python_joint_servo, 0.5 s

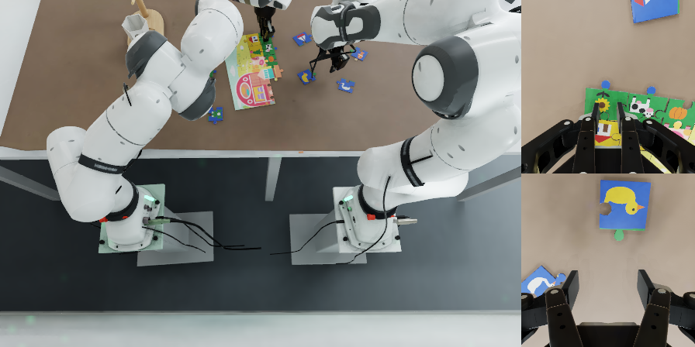R joints -9 -3 24 -139 2 137 -106, 465 -275 48, 0 0 -100, 86 51 0, 61. L joints 114 -59 -132 -60 -41 105 49, 618 -56 16, 0 -1 -100, -94 -33 0, 26. Camera -250 -27 913, 33 -1 -94, 0 -100 1
right.servo_j([-0.157, -0.052, 0.418, -2.422, 0.031, 2.394, -1.848])
right.gripper.move(0.061)
left.servo_j([1.983, -1.036, -2.308, -1.043, -0.717, 1.833, 0.857])
left.gripper.move(0.026)

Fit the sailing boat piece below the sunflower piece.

left.servo_j([1.774, -0.859, -2.201, -1.391, -0.693, 1.913, 0.967])
left.gripper.move(0.027)
